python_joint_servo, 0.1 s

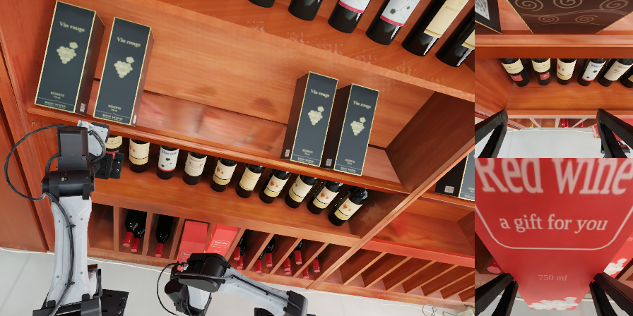R joints 72 182 74 69 67 33, 262 13 135, 97 1 -24, 3 -100 6, 78. L joints 18 50 65 -48 16 9, 269 342 679, 85 0 -52, 1 -100 1, 98. Camera -303 130 1324, 71 -18 -68, 2 -96 27
right.servo_j([1.261, 3.172, 1.299, 1.207, 1.169, 0.569])
right.gripper.move(0.078)
left.servo_j([0.323, 0.873, 1.139, -0.842, 0.273, 0.163])
left.gripper.move(0.098)

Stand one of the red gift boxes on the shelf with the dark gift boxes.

right.servo_j([1.389, 3.060, 1.218, 0.947, 1.289, 0.859])
right.gripper.move(0.037)
